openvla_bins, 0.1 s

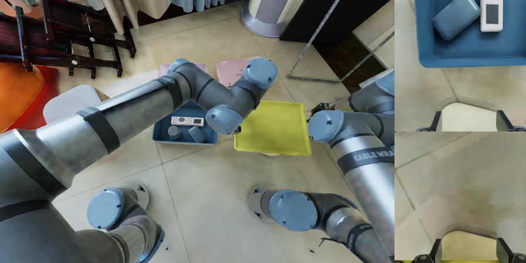R 466 -10 635, 1 31 95, -8 95 -31, 63. L 143 -36 645, -1 32 95, 8 -94 32, 63. Camera 766, 0 -31 -95

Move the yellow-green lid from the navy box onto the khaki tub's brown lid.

128 128 129 128 128 128 185 128 128 129 128 128 128 182
